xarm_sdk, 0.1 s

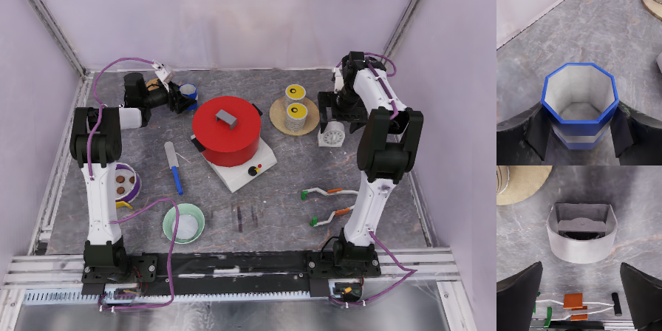R 407 -338 96, 16 1 -99, -4 -100 -2, 87. L 585 153 55, 52 -84 -15, -84 -54 9, 60. Camera -150 -31 903, 47 -2 -88, -2 -100 1
right.set_servo_cartesian([407.5, -337.9, 96.2, -178.9, -9.0, -2.6])
right.set_gripper_position(847)
left.set_servo_cartesian([585.0, 153.4, 54.6, 148.5, -79.9, -26.3])
left.set_gripper_position(585)

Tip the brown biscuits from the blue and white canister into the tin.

right.set_servo_cartesian([407.6, -337.8, 96.0, -178.9, -9.0, -2.6])
right.set_gripper_position(850)
left.set_servo_cartesian([600.9, 153.9, 74.5, -78.5, -89.4, -162.2])
left.set_gripper_position(188)
